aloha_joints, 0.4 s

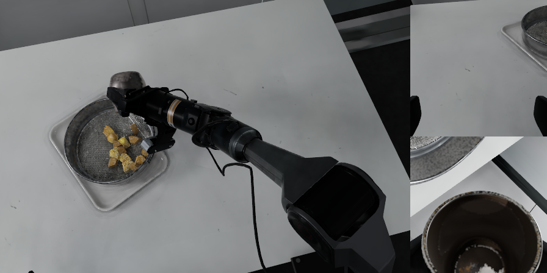R joints 28 119 -77 -46 -26 -93, 485 28 153, 67 68 -30, -30 62 72, 74. L joints 5 2 0 -6 26 9, 172 300 129, 90 5 -42, 2 -100 -8, 100. Camera 114 -47 765, 37 -9 -93, -23 -97 0
[0.094, 0.042, 0.003, -0.096, 0.459, 0.161, 1.00, 0.482, 2.075, -1.337, -0.803, -0.448, -1.620, 0.74]

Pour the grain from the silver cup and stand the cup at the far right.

[0.094, 0.042, 0.003, -0.096, 0.459, 0.161, 1.00, 0.351, 2.000, -1.186, -0.662, -0.476, -1.115, 0.33]
